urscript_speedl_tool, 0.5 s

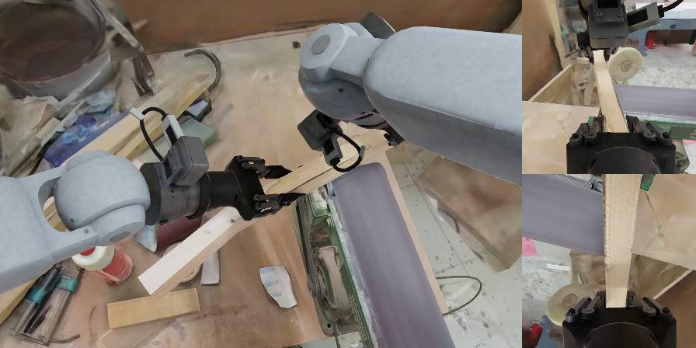R 233 550 348, 48 83 29, -52 0 86, 28. L 55 544 242, 78 55 29, 34 1 -94, 37. Camera 883, 0 90 43, 100 0 0

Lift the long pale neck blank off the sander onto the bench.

speedl(in_tool([0.002, 0.058, -0.003, -0.01, 0.01, -0.04]), a=5) # right
rq_move(255) # right
speedl(in_tool([-0.005, -0.047, -0.012, 0.04, 0.00, -0.02]), a=5) # left
rq_move(255) # left
